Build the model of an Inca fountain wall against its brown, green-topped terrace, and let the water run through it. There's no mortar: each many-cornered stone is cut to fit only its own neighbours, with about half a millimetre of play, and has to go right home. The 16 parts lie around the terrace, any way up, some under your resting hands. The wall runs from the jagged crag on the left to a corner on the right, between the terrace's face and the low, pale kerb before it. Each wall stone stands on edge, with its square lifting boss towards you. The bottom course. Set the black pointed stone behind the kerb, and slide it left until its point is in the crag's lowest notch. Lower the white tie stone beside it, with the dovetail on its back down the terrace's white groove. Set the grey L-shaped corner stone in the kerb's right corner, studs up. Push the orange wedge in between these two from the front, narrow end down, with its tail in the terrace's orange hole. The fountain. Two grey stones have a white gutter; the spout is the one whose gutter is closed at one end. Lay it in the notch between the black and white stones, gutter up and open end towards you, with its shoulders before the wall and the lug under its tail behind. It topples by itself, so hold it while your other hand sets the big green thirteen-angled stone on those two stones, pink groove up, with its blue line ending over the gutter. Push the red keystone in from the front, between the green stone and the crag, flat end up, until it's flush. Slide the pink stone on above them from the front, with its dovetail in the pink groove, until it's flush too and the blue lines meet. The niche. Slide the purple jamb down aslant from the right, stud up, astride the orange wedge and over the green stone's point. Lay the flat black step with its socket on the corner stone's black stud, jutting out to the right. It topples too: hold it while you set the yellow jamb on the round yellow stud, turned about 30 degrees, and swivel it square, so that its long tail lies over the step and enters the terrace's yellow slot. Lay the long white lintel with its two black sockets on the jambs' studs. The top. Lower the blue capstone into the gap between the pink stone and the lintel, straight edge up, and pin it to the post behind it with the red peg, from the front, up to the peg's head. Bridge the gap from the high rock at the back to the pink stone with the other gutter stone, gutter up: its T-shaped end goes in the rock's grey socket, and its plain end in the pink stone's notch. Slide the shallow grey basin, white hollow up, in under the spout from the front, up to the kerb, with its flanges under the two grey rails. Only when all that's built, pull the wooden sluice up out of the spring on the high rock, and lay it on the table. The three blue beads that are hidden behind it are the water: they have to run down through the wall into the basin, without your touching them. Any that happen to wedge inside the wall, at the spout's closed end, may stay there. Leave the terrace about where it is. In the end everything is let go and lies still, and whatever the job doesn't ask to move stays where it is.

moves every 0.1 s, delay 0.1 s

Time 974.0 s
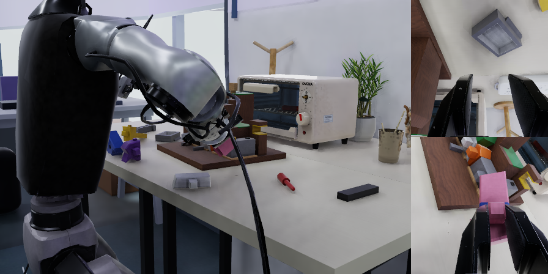C511 R506536460515529595578438506014e495507375 L468532542543587524452500588033e415488510

R480495533502496485490
R479495534502495485490
R479494534502495485490
R480495533502495484490
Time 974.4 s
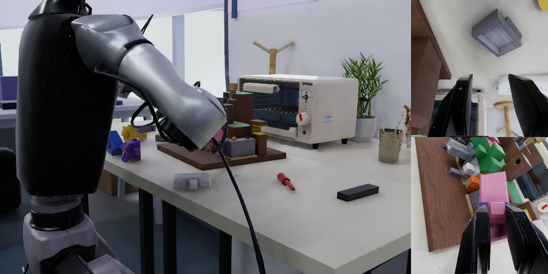C511 R500533473515522596566425507014e498517385 L468532542543587524452500588033e415488510

R480495534503496484490
R482495531503496485490
R482495532503496484490
R482494533504495482490
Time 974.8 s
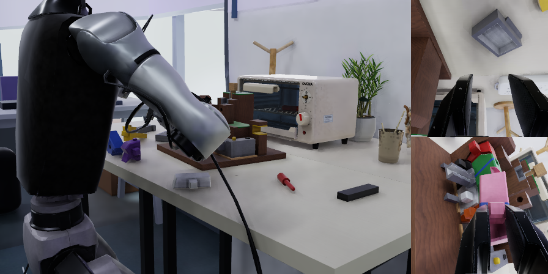C511 R494531485513517598552415508014e499523398 L468532542543587524452500588033e415488510

R483494528504495485490
R486495524503496485490
R486494523504495486490
R485491523505495486490
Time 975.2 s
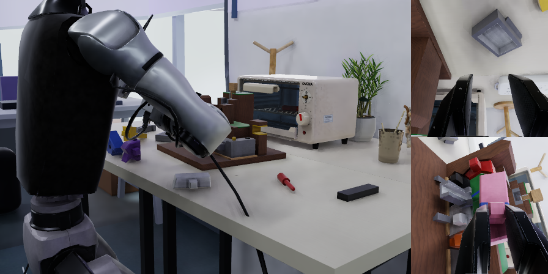C511 R490531494511513599536407508014e500524408 L468532542543587524452500588033e415488510

R489494515504496490490
R490492513504496490490
R491492513505496489490
R489490513505495489490
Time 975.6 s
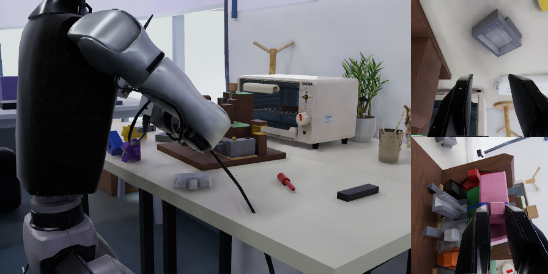C511 R489530500509510599523403508014e500523414 L468532542543587524452500588033e415488510

R489492511505496490490
R490491510505496492490
R491491511506495489490
R492491511506494485490
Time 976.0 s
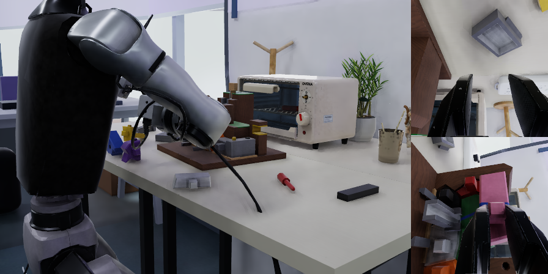C511 R488530503507508599515401507014e501522417 L468532542543587524452500588033e415488510

R492491509506494485490
R491492506505495490490
R491492504504496495490
R492492503504497498490
